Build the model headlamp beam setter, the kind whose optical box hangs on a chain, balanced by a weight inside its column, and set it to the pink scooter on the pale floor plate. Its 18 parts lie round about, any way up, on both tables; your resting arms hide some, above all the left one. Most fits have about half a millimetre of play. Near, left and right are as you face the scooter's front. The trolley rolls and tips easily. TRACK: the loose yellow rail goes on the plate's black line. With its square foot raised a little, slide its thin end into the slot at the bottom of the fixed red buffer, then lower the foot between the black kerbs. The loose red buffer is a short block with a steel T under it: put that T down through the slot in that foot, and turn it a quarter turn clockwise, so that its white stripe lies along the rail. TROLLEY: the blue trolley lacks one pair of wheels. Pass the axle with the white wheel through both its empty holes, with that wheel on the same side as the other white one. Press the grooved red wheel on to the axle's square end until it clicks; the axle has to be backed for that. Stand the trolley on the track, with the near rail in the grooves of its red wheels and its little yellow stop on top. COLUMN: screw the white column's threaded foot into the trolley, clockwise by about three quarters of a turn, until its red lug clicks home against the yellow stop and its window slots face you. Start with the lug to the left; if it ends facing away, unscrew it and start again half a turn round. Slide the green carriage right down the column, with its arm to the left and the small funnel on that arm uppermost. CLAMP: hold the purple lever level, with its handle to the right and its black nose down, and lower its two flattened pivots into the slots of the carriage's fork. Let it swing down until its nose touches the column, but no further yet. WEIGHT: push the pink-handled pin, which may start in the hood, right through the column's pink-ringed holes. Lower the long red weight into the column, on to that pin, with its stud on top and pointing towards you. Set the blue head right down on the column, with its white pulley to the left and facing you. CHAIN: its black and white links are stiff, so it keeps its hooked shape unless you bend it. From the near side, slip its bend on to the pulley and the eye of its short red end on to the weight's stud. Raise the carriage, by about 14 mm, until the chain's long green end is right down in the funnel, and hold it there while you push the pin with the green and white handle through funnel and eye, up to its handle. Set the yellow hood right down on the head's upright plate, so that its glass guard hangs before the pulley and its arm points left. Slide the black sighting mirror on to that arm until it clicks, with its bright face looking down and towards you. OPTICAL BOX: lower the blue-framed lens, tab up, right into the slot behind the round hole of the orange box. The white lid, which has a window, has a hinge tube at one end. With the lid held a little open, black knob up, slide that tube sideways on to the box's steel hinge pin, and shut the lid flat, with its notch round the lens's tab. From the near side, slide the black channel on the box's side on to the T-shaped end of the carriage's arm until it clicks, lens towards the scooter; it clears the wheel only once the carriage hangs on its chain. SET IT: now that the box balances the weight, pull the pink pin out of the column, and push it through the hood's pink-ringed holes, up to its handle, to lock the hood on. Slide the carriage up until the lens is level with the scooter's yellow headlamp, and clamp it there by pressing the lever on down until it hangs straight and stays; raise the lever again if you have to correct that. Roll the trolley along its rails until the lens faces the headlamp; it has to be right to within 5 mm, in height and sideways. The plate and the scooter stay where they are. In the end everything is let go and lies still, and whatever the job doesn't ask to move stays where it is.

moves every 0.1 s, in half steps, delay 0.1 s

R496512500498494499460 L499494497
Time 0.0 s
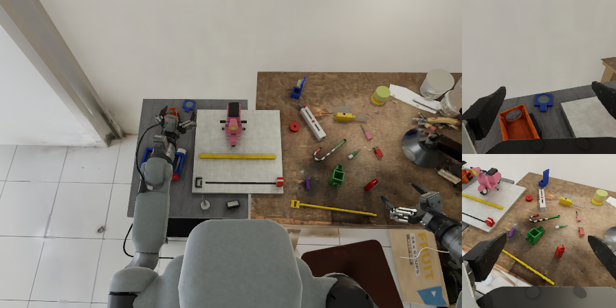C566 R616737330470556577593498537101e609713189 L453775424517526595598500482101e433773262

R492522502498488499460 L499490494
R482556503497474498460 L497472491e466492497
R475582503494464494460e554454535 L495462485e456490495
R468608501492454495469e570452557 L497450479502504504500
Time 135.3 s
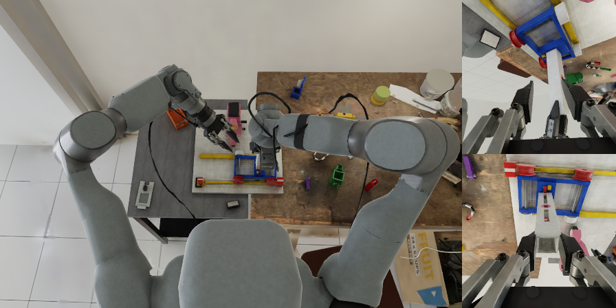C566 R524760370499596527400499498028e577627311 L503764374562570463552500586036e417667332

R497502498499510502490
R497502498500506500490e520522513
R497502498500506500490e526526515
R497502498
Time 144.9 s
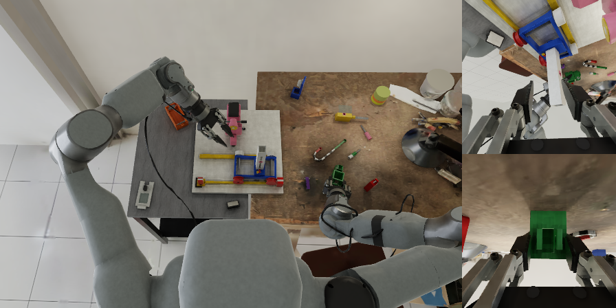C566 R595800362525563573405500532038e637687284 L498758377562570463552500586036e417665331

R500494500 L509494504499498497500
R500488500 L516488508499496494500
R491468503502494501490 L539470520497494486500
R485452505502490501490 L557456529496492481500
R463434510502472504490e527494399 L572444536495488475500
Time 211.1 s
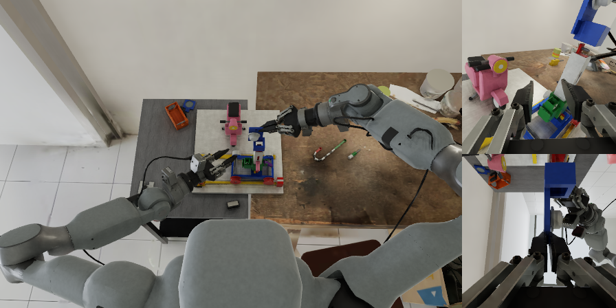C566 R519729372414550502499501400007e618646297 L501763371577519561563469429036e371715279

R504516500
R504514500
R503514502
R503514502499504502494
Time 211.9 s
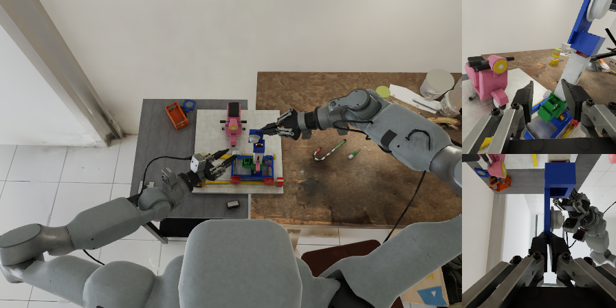C566 R519732372413550502497500400007e618648298 L501763371577519561563469429036e371715279

R502504501
R502504501
hold
hold
hold
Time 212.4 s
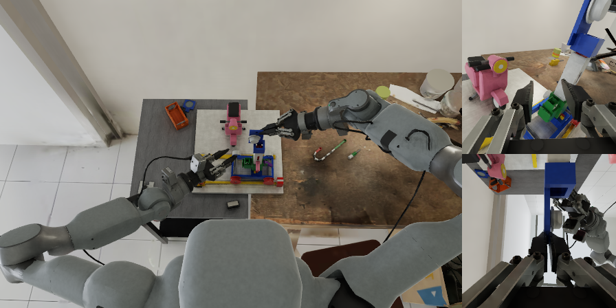C566 R520733372413550503497500400007e618648298 L501763371577519561563469429036e371715279

hold
R503504499
R504508500
R504510500
R502510501
R500510500
R500512500
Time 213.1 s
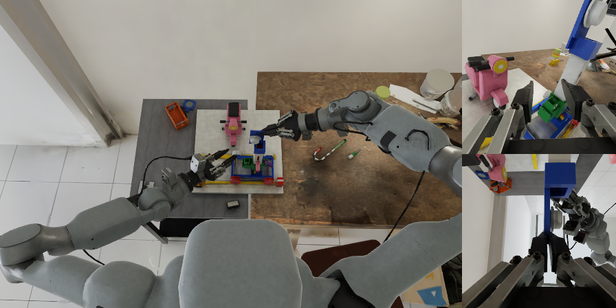C566 R520734373413550503497500400007e619649299 L501763371577519561563469429036e371715279

R500512500
R500512500
R500512500
R500512500
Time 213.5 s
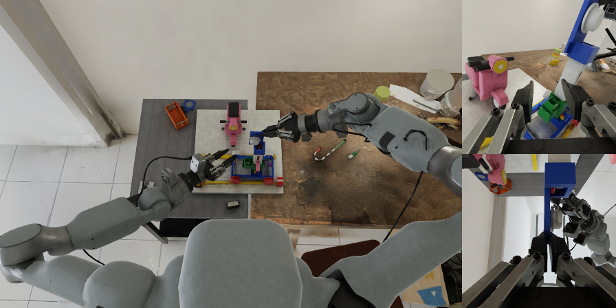C566 R520736373413549503497500400007e619650299 L501763371577519561563469429036e371715279

R500512500
R500512500
R500512500
R500512500
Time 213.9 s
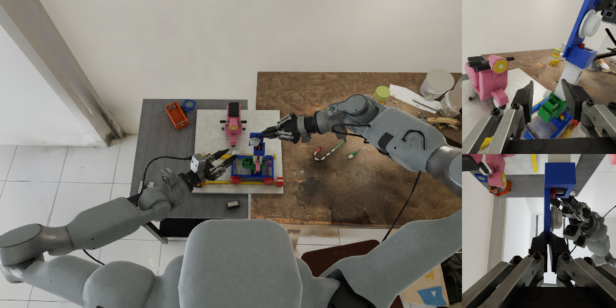C566 R520738373413549503497500400007e618650300 L501763371577519561563469429036e371715279

R500512500
R500512500
R500508500
R501504498
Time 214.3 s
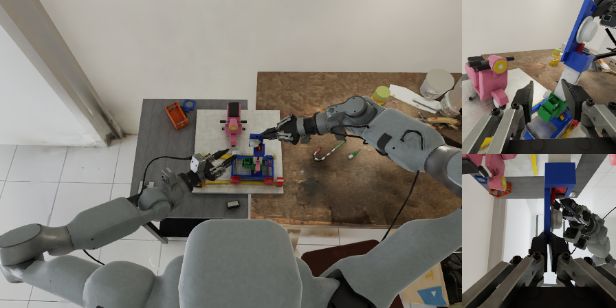C566 R520740373413549503497500400007e618651301 L501763371577519561563469429036e371715279

R501504498
R500504500
R500504500
R501504498
R501504498
R501504498
R500504500
R500504500
R501504498
R501504498499500497522
R503504499499500497522
R501502498498498499518
R498498499500498500506
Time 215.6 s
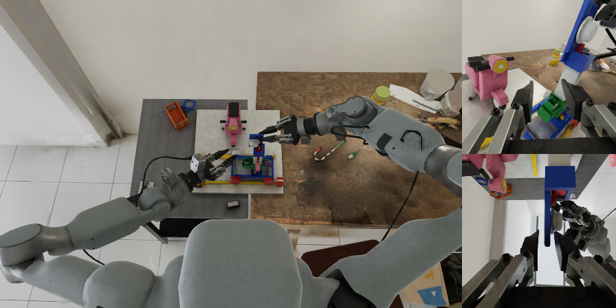C566 R521741373413550503497500400027e618651301 L501763371577519561563469429036e371715279

R503496499
R504494498
R520488499
R534484498501498498500
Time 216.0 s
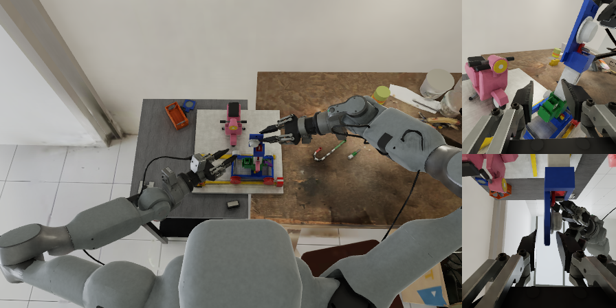C566 R522740372413550502497500400027e618651300 L501763371577519561563469429036e371715279

R552498505505494489500
R562514507507490481500
R577544514509482470500
R585564516512476463500
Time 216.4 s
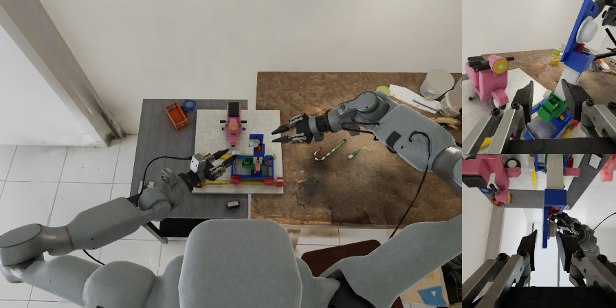C566 R532742373419558499504503400027e619650299 L501763371577519561563469429036e371715279

R589578521514474459500
R591582518515474458500
R590584515514474456500
R589582517514474456500
